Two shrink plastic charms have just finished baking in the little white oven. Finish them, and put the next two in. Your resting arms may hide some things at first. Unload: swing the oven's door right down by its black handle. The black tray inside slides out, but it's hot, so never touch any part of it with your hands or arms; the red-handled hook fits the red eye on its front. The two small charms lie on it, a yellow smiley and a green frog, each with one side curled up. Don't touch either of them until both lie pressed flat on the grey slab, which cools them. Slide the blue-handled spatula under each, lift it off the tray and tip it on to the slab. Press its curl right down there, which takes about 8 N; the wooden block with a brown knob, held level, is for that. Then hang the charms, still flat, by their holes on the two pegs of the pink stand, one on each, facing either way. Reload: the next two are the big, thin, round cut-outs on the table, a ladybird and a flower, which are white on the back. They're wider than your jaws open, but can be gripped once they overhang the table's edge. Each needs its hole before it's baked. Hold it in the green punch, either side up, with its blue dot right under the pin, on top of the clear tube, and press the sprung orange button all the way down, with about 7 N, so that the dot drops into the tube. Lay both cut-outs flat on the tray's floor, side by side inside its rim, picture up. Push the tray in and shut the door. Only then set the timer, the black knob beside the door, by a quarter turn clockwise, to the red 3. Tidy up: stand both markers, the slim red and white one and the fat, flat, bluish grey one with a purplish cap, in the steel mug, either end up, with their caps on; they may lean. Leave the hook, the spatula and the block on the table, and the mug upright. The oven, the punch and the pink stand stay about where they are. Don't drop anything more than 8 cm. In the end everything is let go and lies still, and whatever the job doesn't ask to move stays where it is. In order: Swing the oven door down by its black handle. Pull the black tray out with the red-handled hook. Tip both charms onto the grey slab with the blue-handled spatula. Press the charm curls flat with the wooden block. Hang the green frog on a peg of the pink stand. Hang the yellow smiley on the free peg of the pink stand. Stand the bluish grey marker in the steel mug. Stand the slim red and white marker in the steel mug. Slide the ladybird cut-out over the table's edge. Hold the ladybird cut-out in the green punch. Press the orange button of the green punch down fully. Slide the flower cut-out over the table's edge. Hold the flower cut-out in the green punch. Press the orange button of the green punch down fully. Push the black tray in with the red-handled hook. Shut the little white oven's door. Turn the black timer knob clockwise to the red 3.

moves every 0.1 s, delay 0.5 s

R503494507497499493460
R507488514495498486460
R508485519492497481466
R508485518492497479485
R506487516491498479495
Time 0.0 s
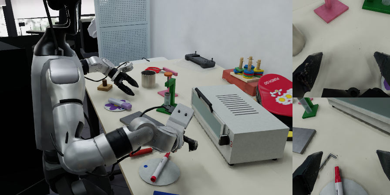C525 R526610418536550579585517450083e466589366 L488622528579559482478500403083e416590505

R506487515490498479500
R506486515489497479500
R506487514488497479500
R506488513489497480500
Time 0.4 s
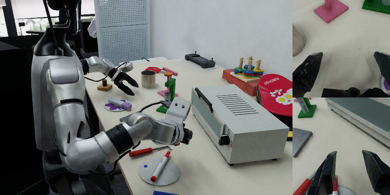C525 R528607422542549576587501451038e467589367 L488622528579559482478500403083e416590505

R505489513489498482500
R505489512488498482500
R505489512487499482500
R505490511486499482500
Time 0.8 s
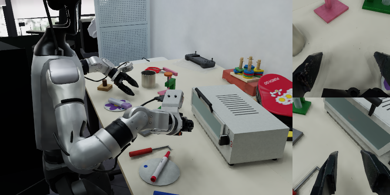C525 R530604426551548572586477454035e468589367 L488622528579559482478500403083e416590505

R505490511486499483500
R505491511485499483500
R505491511485499484500
R505491510484500484500
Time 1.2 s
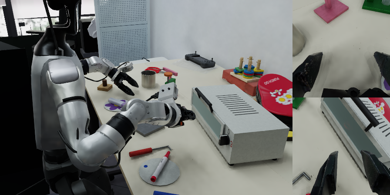C525 R532600431560545566578449463035e472587368 L488622528579559482478500403083e416590505

R506491510484500485500
R507490511483501485500
R507489511483501485500
R507489513482501486500
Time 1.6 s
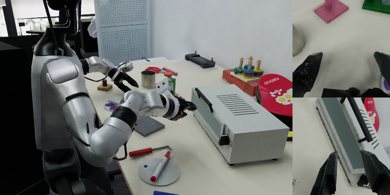C525 R534597435568543560566429476035e477584370 L488622528579559482478500403083e416590505

R508489514483501487500
R507493508489501492500
R505500499494502497500
R503499498
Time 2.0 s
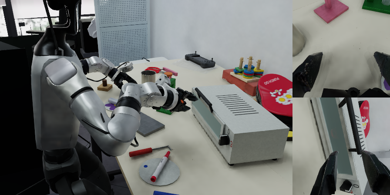C525 R537593440575540553552415492035e486579374 L488622528579559482478500403083e416590505

R503495499500501497500
R504493500501501497500
R504492500501501497500
R503494500
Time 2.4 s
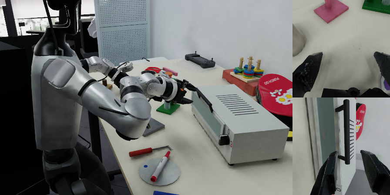C525 R538590444579540547541409508035e493574381 L488622528579559482478500403083e416590505

R502495501
R501498500
hold
hold
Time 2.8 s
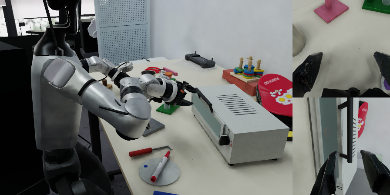C525 R539591443579541545541409509035e493573381 L488622528579559482478500403083e416590505

hold
hold
R511506508
R522512516
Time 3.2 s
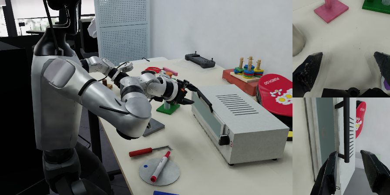C525 R539589444580539545540409508035e493573382 L488622528579559482478500403083e416590505

R519510514
R517510510
R516510509
R511508508
R505505504
R500501502500499501495
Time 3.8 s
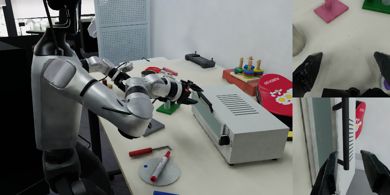C525 R544591447581538545539408507035e494575384 L488622528579559482478500403083e416590505

R499501503501498501495
R499500502501498500494
R500500501500499500494
R500501499500500501494
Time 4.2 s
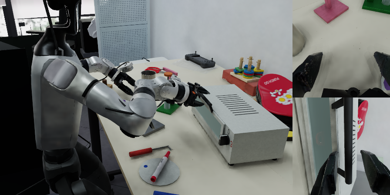C525 R549594449581539544540408508035e495576387 L488622528579559482478500403083e416590505

R499502500500500501494
R500501500500500501494
R500500500500500500494
R500500500500500500494
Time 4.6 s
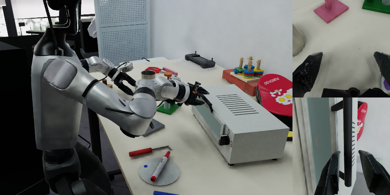C525 R549594450580538546539408508028e495576387 L488622528579559482478500403083e416590505

R500500500500500500494
R500500500500500500494
R500500500500500500494
R500500500500500500495
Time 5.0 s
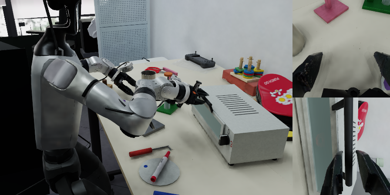C525 R549594450580539546540409508020e495576387 L488622528579559482478500403083e416590505

R500499500500500499495
R500499500500500499495
R500499500500500499495
R494501499500500501507
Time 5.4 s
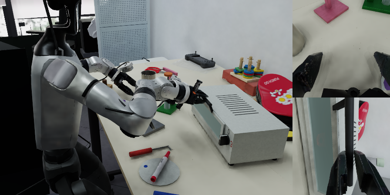C525 R549594449580539546540409508013e495576387 L488622528579559482478500403083e416590505

R487502498499500503500
R480506497499500505500
R476509496499500506500
R474514496498499508500
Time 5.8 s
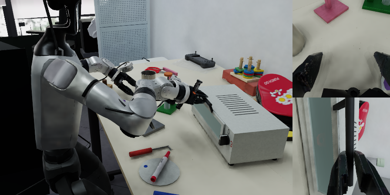C525 R548594449580539546541409508012e495576387 L488622528579559482478500403083e416590505

R472519495498499509500
R472525495497499510500
R472530495497499511500
R474536496496499512500
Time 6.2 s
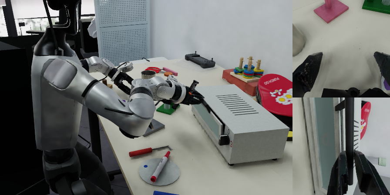C525 R545595449579541545543410508012e495576386 L488622528579559482478500403083e416590505

R475540496496499513500
R480543497496499513500
R484540497496500512500
R491526498497500508500
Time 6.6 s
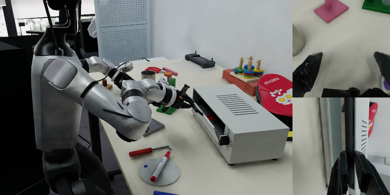C525 R537599447576547545549413508012e493578385 L488622528579559482478500403083e416590505

R494524498498499507500
R495524499498499507500
R495523499498500507500
R496515499498500504500
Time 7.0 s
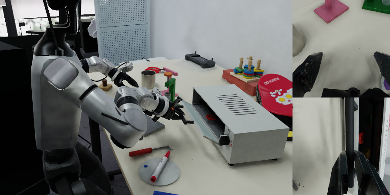C525 R530610446570557544559420510012e490582384 L488622528579559482478500403083e416590505

R497513499499500504500
R497514499499500504500
R498514499499500504500
R498514500499500504500
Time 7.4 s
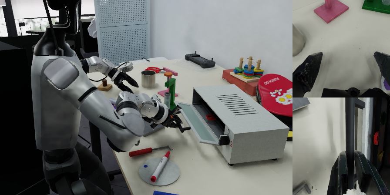C525 R528617446566562543564424512012e489585384 L488622528579559482478500403083e416590505

R497510500499500504500
R498510500499500504500
R498511500499499504500
R498509500499499503500
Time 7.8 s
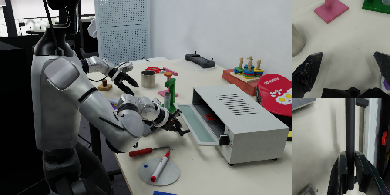C525 R528621446564564543566426512012e488586384 L488622528579559482478500403083e416590505

R498506500
R497504499
R497504499
R497504500
